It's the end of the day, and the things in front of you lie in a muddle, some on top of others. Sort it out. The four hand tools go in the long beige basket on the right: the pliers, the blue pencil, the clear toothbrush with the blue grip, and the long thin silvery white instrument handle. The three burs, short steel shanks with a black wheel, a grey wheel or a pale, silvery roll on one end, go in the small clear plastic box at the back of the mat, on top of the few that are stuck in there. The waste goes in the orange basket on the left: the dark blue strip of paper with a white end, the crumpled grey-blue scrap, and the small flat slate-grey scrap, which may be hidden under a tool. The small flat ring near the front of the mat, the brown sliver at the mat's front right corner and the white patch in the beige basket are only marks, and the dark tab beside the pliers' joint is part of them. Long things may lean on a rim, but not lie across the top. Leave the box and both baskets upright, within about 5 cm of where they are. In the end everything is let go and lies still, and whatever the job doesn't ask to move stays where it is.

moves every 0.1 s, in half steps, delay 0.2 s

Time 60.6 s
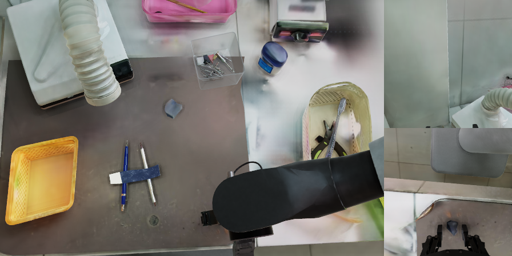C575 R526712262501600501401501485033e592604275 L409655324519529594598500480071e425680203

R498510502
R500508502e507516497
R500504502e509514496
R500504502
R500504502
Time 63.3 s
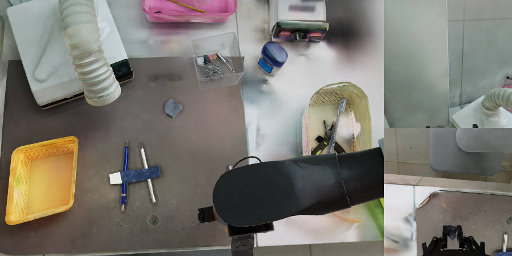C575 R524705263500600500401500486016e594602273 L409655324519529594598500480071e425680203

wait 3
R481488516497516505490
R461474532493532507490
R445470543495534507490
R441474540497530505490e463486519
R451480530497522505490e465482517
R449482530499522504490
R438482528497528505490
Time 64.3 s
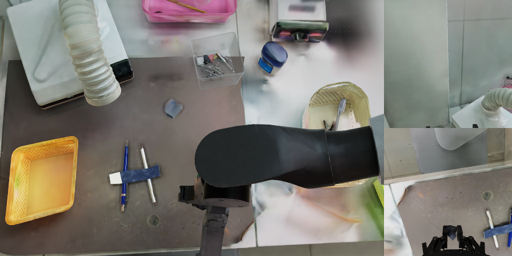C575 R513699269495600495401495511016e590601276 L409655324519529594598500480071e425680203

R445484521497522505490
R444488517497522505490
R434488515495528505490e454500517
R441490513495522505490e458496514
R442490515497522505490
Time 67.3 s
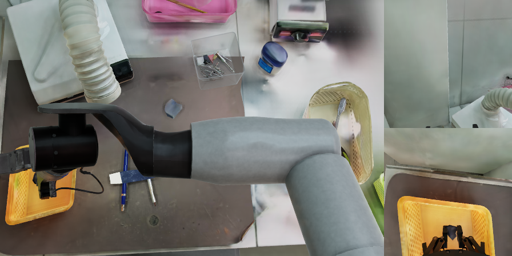C575 R441705279463593498484495599016e544639277 L409655324519529594598500480071e425680203

R503518507
R503518506
R502516502
R502512502
R500506502e498492502
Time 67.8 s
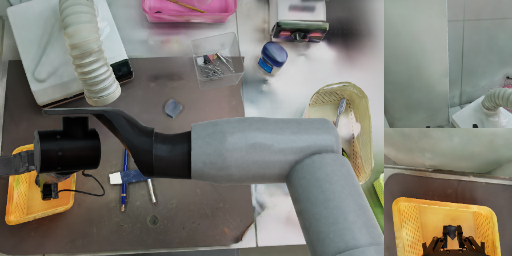C575 R441708279463593499485496599016e544639277 L409655324519529594598500480071e425680203

R500504502e498492502
R501502504
hold
hold
hold
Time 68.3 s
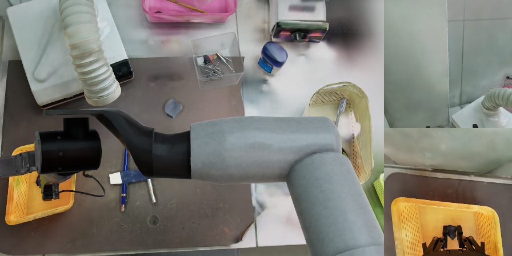C575 R441709279463593499485496599016e544638278 L409655324519529594598500480071e425680203

hold
hold
hold
R500500500500502500514
R500500500500502500514
R500500498498500500511
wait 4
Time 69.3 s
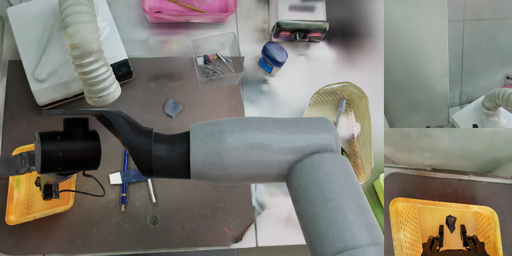C575 R441709279463593499486496599028e544637278 L409655324519529594598500480071e425680203

R504466499502496498500
R508434498501492496500
R528418497505484495500
R554424496506478491500
R567446497506480491524e540398527
R568462503507484493524e542404518
R571472509508484490515
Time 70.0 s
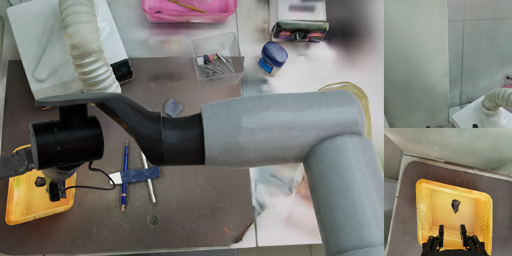C575 R449695277469595495474496596032e548625282 L409655324519529594598500480071e425680203

R571478509506484491500
R572486514507484493500
R572490516505484493500
R570494523504484491500e535430491
R569496531506484491500e531432490
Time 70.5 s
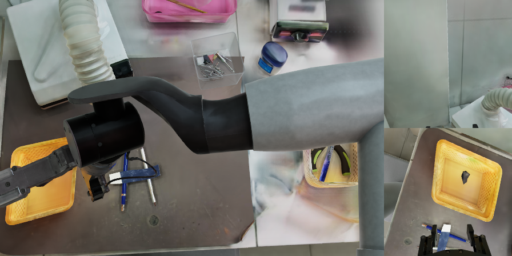C575 R466689278476597495459494591051e559606285 L409655324519529594598500480071e425680203

R570496535506486491500
R563502541504486491500
R558506548504484491500
R555508554504486491500
R550512558504488491500
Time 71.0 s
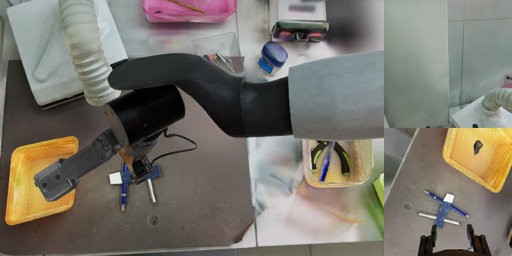C575 R482689286484599495446495584051e566594282 L409655324519529594598500480071e425680203

R545516563504486491500
R540516561504486491500
R535522563504486491500
R530528561504486491500
R527530556503488493500
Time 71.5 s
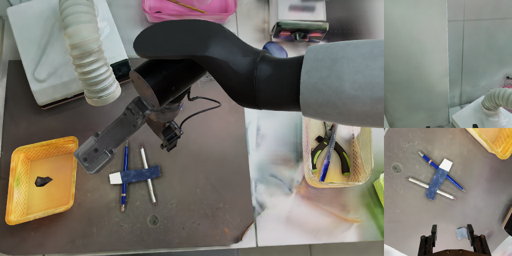C575 R494693300492600497434497575051e568590281 L409655324519529594598500480071e425680203

R517520533501492496500e495518505
R511520526501492496500
R507522523501492496500
R509522523501494496500
R507520517499494496500
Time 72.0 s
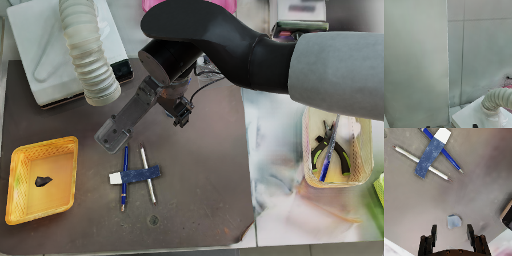C575 R498698311497600499427498569051e565593283 L409655324519529594598500480071e425680203

R507516515501496496500
R507512513502496498500
R504510509500496498500
R504512511500496498500
R504512509
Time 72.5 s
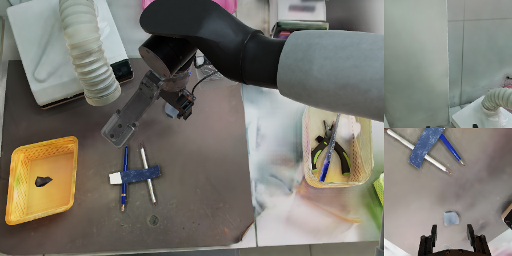C575 R500702316499600500424500566051e562596283 L409655324519529594598500480071e425680203

R506512509502496498500
R505506505
hold
hold
hold
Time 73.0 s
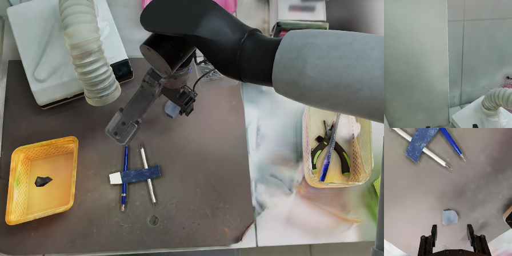C575 R501704318500600500423500564051e561597284 L409655324519529594598500480071e425680203

R502516500
R504528499500502498500
R503534495
R502530498
R502524498
R502520500e507524503
R500516500e509524502
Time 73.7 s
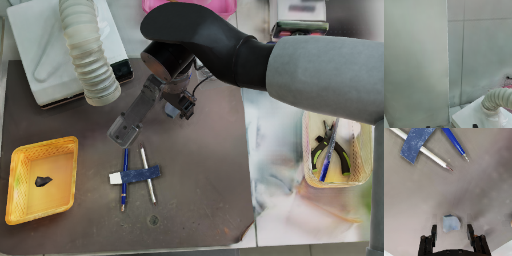C575 R501710317501600500423501564051e560601284 L409655324519529594598500480071e425680203

R499516496
R500512498
R500512500
R500510502
R500508500
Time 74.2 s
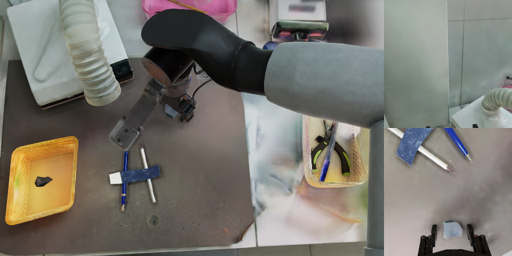C575 R501714317501600500423501564051e560605285 L409655324519529594598500480071e425680203

R500504500
R502504498
R502504498
R502504498
R502504498
R502504498
R502504498
R502504498
R502504498500500502500
R502504498
R502504498500500500460
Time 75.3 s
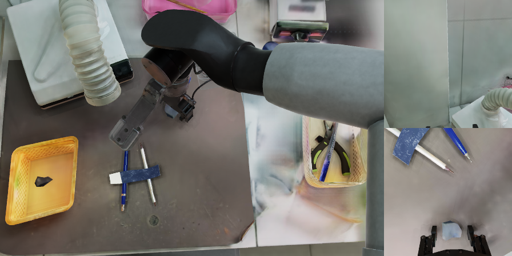C575 R501714318501600500423500564051e560605285 L409655324519529594598500480071e425680203

R502504498500500500460
R502506498500500500460
R501504496500500500469
R501504496500500500470
R501504496500500500470
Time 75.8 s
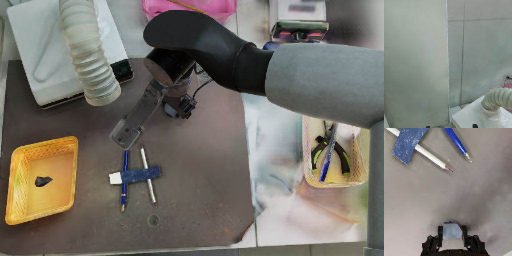C575 R501714318500600501424499564031e561605285 L409655324519529594598500480071e425680203

R501492496
R501478496
R493452495
R484434493
R487456496
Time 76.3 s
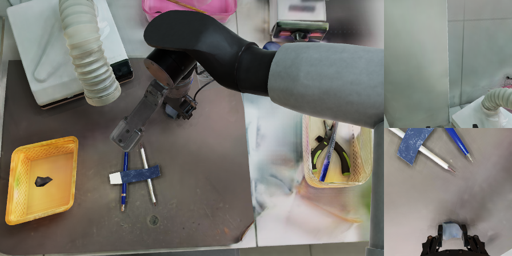C575 R501712317500600500424500564031e561604284 L409655324519529594598500480071e425680203

R494484501
hold
hold
R492478467497510505490
R483460434496520509490
R474458430496518511490
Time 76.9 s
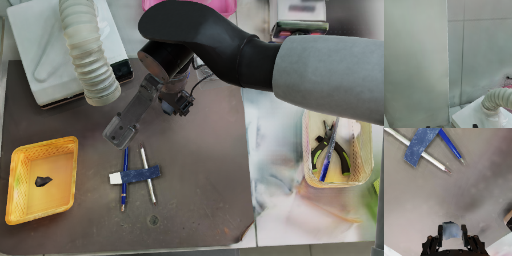C575 R500705315500600500425499566031e563599284 L409655324519529594598500480071e425680203

R473466434498514509490
R473470436497514507490
R481480457497508505490
R474484462499508506490
R464484452499514506490
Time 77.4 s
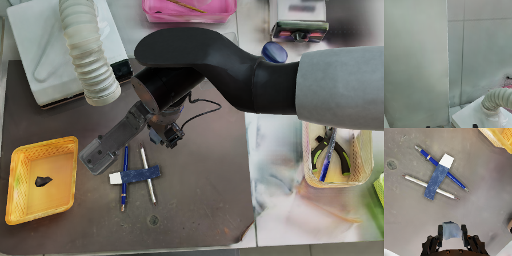C575 R494697299493600498436497577031e568596283 L409655324519529594598500480071e425680203

R457482435495512507490
R471488457497506505490
R464490462497508505490e493526505
R449490459497514507490e483534507
R439490447496514509490
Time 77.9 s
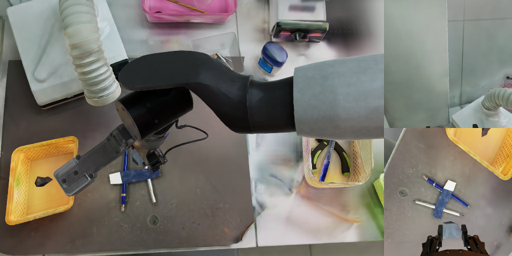C575 R486693289488599498445495583031e568598283 L409655324519529594598500480071e425680203

R461494465497508505490
R454496472497506505490
R438496475497512507490
R427496471496514509490
R451498481495510507490e466508503
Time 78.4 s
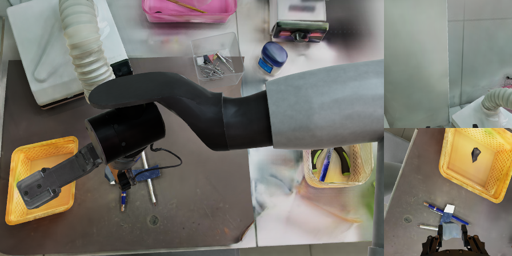C575 R474692280483599497454495589031e562605284 L409655324519529594598500480071e425680203

R451500489497510505490e462500501
R440500504501514504490
R424500495497514507490
R450500493495508505490
R451510497495510507490e467508496
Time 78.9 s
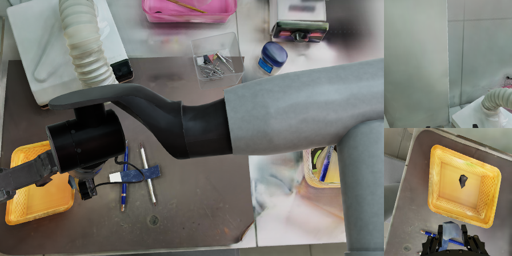C575 R459691278477597498466494594031e551611285 L409655324519529594598500480071e425680203

R440520508497516507490e458516492
R441522510499514504490
R458528502495518507490
R472536501494524511490
R487544494493516507490e503532495
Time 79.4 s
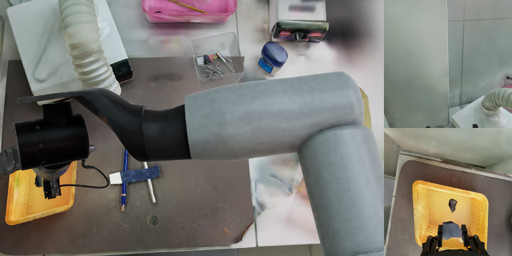C575 R445695279472596499477495597031e542617283 L409655324519529594598500480071e425680203

R497540493494506503490e498498500
R503530506502502500490
R501524504
R500522500498502500490
R500518500
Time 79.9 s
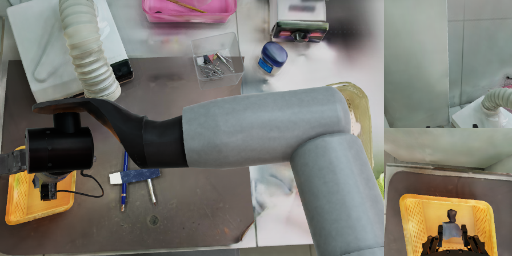C575 R442704279467594499487496599031e541624282 L409655324519529594598500480071e425680203

R500516500500502500490e496486503
R500514502e494482503
R501512506502502500490
R500512502
R500508498
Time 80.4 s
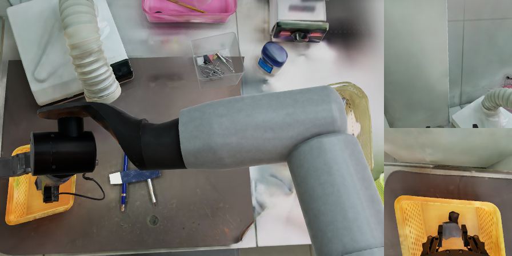C575 R442708279467594499488497599031e540624282 L409655324519529594598500480071e425680203

hold
hold
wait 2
R498500500500500502514
R500500500500500502509
R502500500500500500507
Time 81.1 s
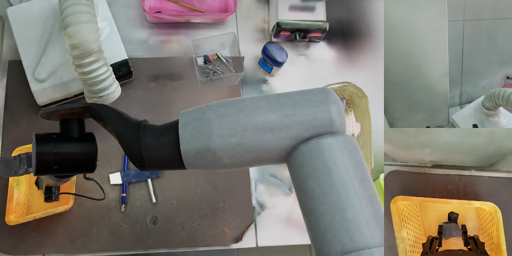C575 R442709279467594499489497599032e540624282 L409655324519529594598500480071e425680203

hold
hold
hold
R502466500500500498500
R504434501501498496500
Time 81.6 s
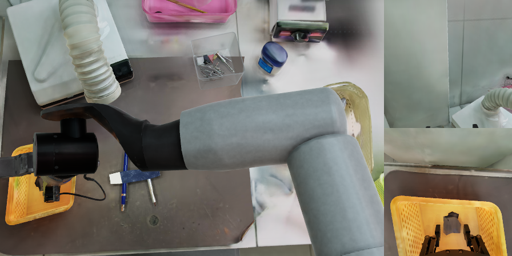C575 R442710279466594499489497599040e541624282 L409655324519529594598500480071e425680203

R518424507502496491500
R536432507501496485500
R551450510501498485500e514418508
R561466510502498487500e522418506
R563478520506496487500
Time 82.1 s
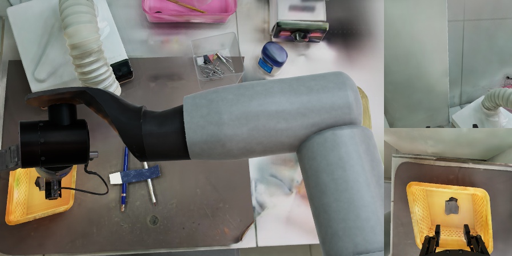C575 R448696278475597497487499599040e542615283 L409655324519529594598500480071e425680203

R564486514504496489500
R569494511502498487500
R569500509502498487500e524444495
R565510510502496489500e515442493
R568518513504496487500
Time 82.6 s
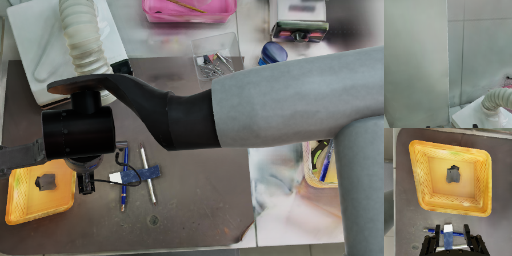C575 R465692280485599498484500599040e549602284 L409655324519529594598500480071e425680203

R562520512502498487500
R538512505500500492500
R523516504501500494500e491474494
R521524502e482474493
R522524508503498493500
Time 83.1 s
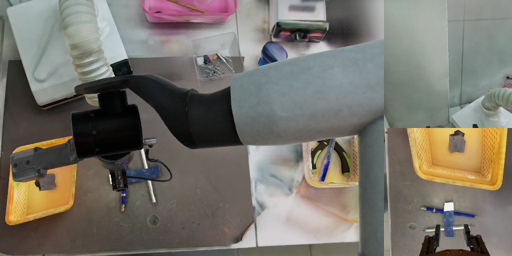C575 R478696282494600499482500598040e552594283 L409655324519529594598500480071e425680203

R519520504501498494500
R513514502
R511514502502500498500
R508512500e489494498
R510512498499500496500e487492496
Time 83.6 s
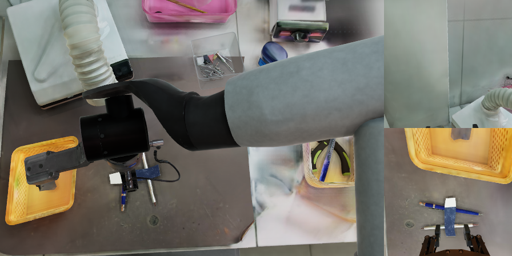C575 R482701283498600500481500598040e549592283 L409655324519529594598500480071e425680203

R511510502
R507510503
R503506504
hold
hold
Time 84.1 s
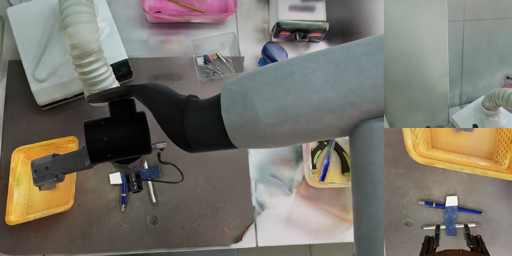C575 R484704283500600500480500598040e548591282 L409655324519529594598500480071e425680203

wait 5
R504514499500498498500
R506528499500496498500
R506544497
R504552497500496500500
R503536495
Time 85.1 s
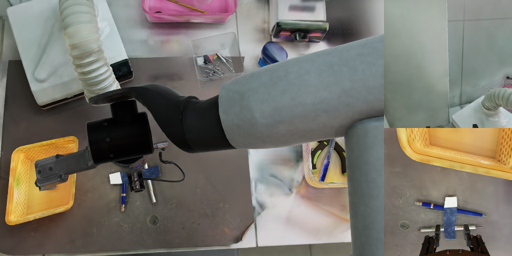C575 R484708283500600500479500598040e548593283 L409655324519529594598500480071e425680203

R501514496e505522505
R498506498e509518504
R497504496498502500460
R500502498500500500460
R498500500500500500474
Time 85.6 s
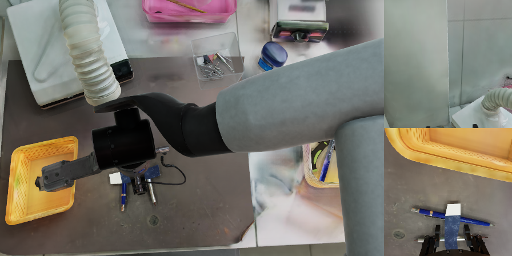C575 R485714283501600500478500597033e547599284 L409655324519529594598500480071e425680203

R498500500500500500478
R500486500500500500478
R500474498500500500478
R491452498
R483438497
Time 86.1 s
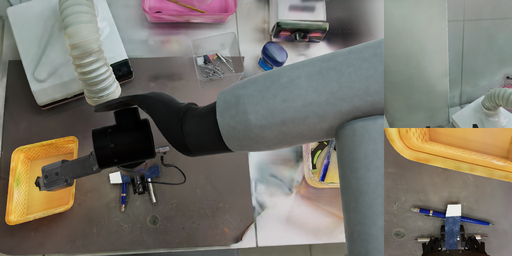C575 R485713283501600500478501598023e548598284 L409655324519529594598500480071e425680203

R486456501
R494484501
hold
hold
hold
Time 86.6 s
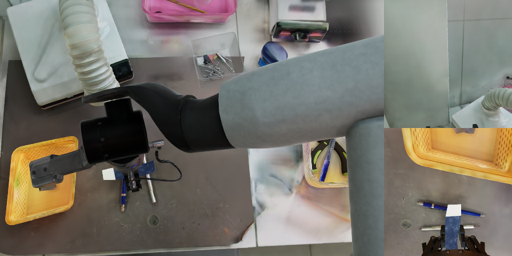C575 R483704283501600500478500598023e548593283 L409655324519529594598500480071e425680203

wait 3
R479470498500498512490
R459440498501498524490
R433430501502500530490
R416434500501500528490
R416454498501498524490
R423474501500498522490
R428484498500500520490
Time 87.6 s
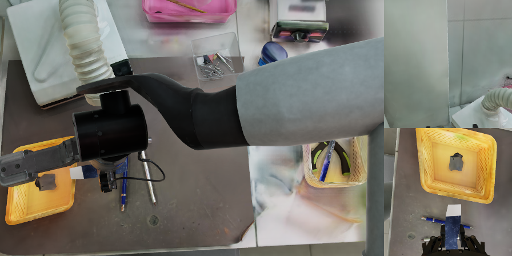C575 R468691281480598500477496597023e552590282 L409655324519529594598500480071e425680203

R428492498500500520490
R424498496500500520490
R429502500500500518490e483554507
R445510499500498522490e506566511
R458520496497500527490
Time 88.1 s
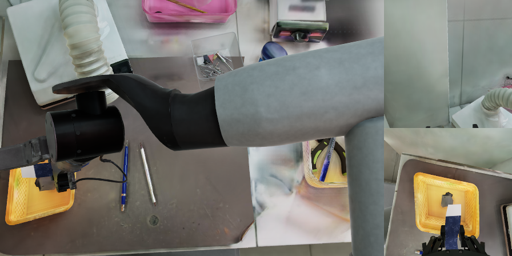C575 R449687281463593500477491597023e549596283 L409655324519529594598500480071e425680203

R479534496498500529490
R491544498499498529490
R504552497499500515490
R506548499e510548498
R502538502e504542497
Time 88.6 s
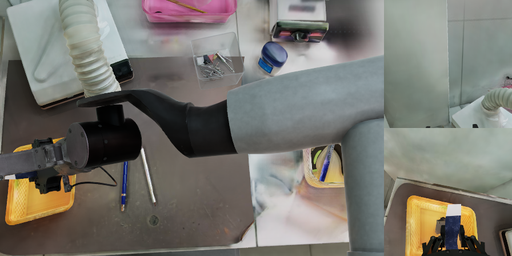C575 R441693280442581499478486597023e553609285 L409655324519529594598500480071e425680203

R502530500
R500524502
R501522504
R501518504
R501518504e504524497
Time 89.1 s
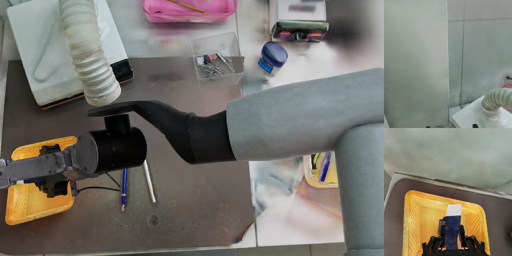C575 R441701280441581499479486597023e554617284 L409655324519529594598500480071e425680203

R501518504e506528497
R500518502
R501510504
R500504502
hold
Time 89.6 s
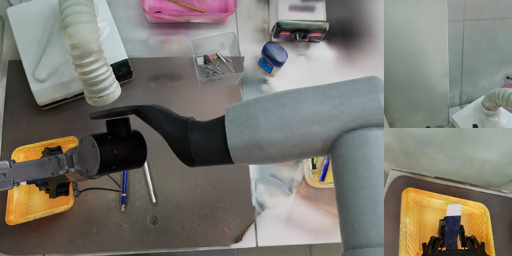C575 R441704280441581499479486597023e554621284 L409655324519529594598500480071e425680203

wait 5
R500502502500500500514
R500502502500500500511
R500500500500500500509
hold
hold
hold
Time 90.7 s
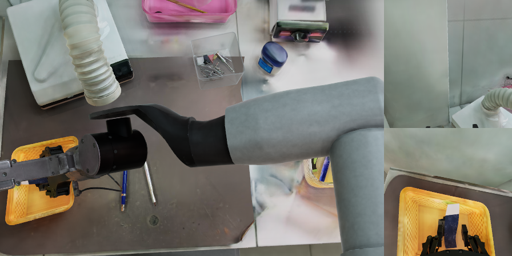C575 R441705280441581499479486597032e554620284 L409655324519529594598500480071e425680203

hold
R504484499503486495500
R506466499508474488500
R509458513514470487500
R512460512516466487500
R519468513515466485492e486452501
R521470514513468485492e489460498
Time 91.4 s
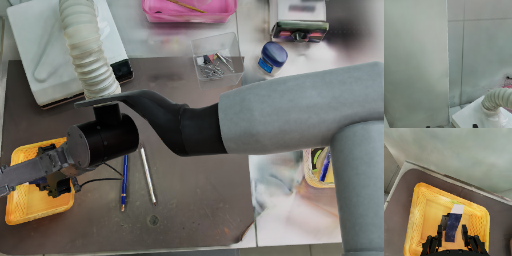C575 R443699279448585492459484590032e551612285 L409655324519529594598500480071e425680203

R529474511512470488494
R535474514514468487500
R547482513513466485500
R549486513513466485500e507470497
R553494512513466485500e512482498
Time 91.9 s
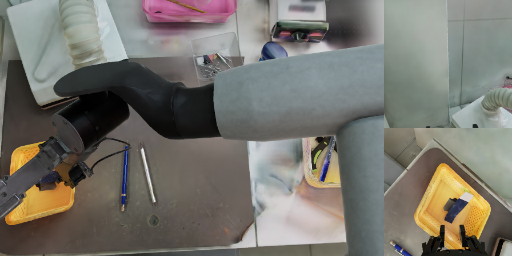C575 R451693280463592488432482571025e548600284 L409655324519529594598500480071e425680203

R551494508512468488500
R553502510511468486500
R553506512511466486500
R549516511513466485500e504498501
R547522509513468485500e505508503
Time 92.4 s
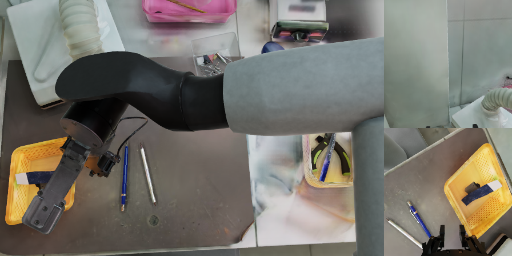C575 R464692283479597490411486543025e550593283 L409655324519529594598500480071e425680203

R537526501508470486500
R531528502508474488500
R523524504506480491500
R513512502503490495500e505520505
R507510503503492495500e507526507
